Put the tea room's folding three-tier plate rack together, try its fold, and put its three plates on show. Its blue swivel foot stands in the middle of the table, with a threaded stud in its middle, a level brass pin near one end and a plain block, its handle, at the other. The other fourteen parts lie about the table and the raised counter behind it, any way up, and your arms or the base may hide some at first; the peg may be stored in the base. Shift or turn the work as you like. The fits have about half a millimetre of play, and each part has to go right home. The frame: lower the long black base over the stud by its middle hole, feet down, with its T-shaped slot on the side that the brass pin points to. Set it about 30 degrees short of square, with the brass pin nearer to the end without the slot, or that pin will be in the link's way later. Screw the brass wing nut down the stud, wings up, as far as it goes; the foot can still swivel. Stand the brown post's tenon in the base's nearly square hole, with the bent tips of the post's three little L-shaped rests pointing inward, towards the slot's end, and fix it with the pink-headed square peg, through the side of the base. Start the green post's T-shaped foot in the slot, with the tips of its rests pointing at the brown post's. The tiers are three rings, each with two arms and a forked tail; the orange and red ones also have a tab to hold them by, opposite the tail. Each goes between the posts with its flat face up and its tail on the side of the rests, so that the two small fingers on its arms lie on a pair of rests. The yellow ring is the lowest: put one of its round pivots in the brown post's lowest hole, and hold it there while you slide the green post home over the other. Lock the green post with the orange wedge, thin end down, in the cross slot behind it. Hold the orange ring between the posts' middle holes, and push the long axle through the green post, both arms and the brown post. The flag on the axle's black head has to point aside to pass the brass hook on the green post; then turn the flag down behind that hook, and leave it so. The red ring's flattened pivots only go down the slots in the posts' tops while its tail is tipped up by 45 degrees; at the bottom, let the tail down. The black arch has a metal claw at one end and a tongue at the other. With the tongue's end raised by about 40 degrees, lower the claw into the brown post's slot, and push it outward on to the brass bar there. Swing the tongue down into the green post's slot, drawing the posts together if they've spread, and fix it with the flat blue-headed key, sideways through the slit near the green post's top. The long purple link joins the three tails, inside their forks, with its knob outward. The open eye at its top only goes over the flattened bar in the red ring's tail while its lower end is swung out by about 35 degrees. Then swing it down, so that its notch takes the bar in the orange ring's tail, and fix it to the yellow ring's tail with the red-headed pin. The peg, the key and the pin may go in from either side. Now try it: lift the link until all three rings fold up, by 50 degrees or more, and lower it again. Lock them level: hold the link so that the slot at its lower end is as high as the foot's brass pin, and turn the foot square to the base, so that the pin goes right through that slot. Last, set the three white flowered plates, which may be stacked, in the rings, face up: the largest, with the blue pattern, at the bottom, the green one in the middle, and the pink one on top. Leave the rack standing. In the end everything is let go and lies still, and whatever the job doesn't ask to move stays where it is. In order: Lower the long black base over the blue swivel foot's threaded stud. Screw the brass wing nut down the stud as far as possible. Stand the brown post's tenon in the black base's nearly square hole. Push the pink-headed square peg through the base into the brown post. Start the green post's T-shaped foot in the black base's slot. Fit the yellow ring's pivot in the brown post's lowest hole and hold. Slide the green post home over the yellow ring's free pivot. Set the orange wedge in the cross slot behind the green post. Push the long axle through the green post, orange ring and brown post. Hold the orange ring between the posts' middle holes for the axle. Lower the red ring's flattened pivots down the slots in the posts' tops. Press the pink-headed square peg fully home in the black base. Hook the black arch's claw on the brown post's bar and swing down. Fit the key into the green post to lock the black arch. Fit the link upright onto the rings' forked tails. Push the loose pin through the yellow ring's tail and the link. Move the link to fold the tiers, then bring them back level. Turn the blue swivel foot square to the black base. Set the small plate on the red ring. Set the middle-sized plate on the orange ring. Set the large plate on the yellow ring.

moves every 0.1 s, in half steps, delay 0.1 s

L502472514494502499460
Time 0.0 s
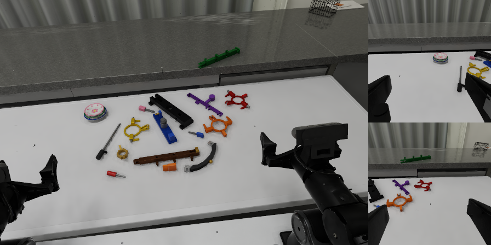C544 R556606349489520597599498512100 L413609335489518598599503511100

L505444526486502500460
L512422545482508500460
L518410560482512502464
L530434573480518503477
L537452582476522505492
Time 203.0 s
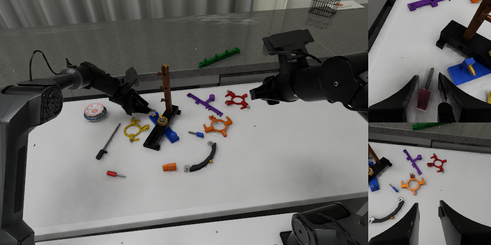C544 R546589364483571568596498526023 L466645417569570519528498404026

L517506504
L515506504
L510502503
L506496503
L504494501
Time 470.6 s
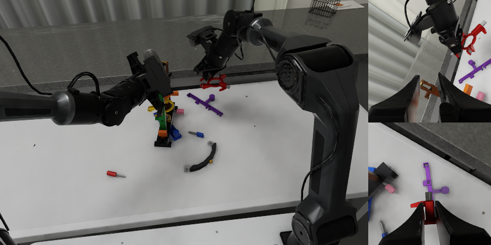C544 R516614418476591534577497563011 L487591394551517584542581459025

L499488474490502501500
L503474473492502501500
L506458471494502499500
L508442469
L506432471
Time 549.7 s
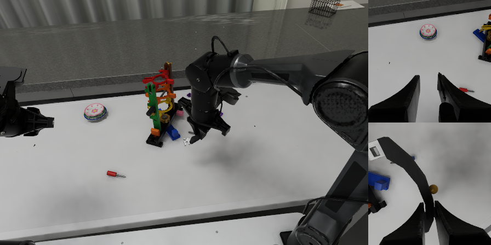C544 R509623366494599516578515439010 L420594349499572569600506496025

R484408561550464500491
R484404561552464499491
R482400561552466499491
R482396561554466499491
R482392561556466499491
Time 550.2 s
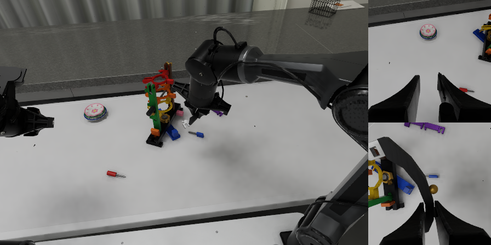C544 R507610375491591540591524465010 L420594349499572569600506496025

R481390559556466499491
R479388559558466498491
R479388557558466498491
R479390557558464498491
R479392553558464497491
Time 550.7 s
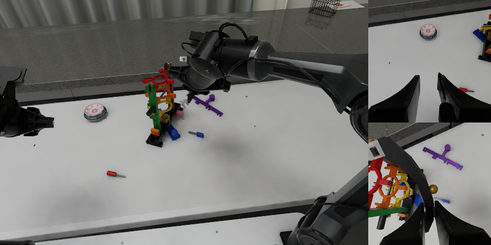C544 R505597384485578560596525492010 L420594349499572569600506496025

R478404549558462497491
R482416549558462497491
R478428547556460497491
R471434544552456499491
R465434539550454498491
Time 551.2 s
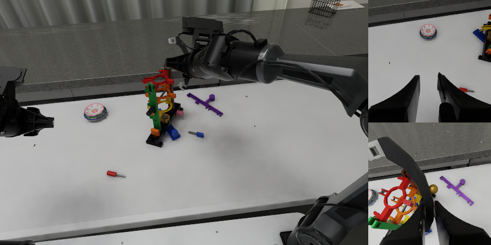C544 R502589393472561575596519520010 L420594349499572569600506496025

R460434533550452496491
R455436530550452496491 L528502513492500485500
R453442528548452494491 L556504525486502470500
R451446525546452494491 L579502534480502458500
R452444520543452492491 L587500535480502454500
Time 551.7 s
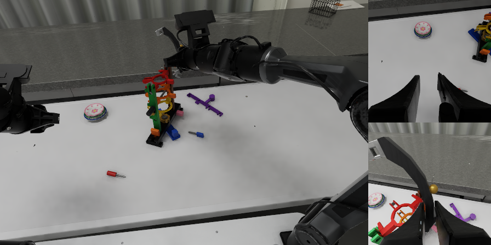C544 R496584400455545577587504549010 L426595353507576564600495495025

R463448509532466498491 L563496522486502468500
R465444507532466500491 L565498520484502468500
R463436509536464501491 L576494522483502464500
R471436508531470504491 L561494516486500470500
R473436508533470504491 L567492516484500468500
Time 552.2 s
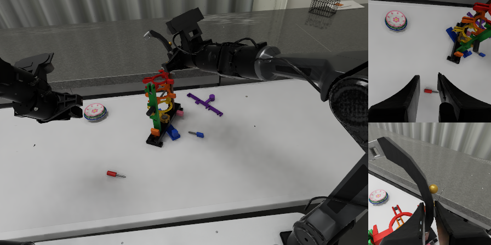C544 R490584404442537572574487566010 L438597359524581554596474496025

R473432508535466504491 L577490518481502462500
R476434503531472506491 L564488512486502468500
R478434501533470506491 L570488511483502464500
R478434501537466505491 L580486514481502460500
R484434500531472506491 L568484507486502468500
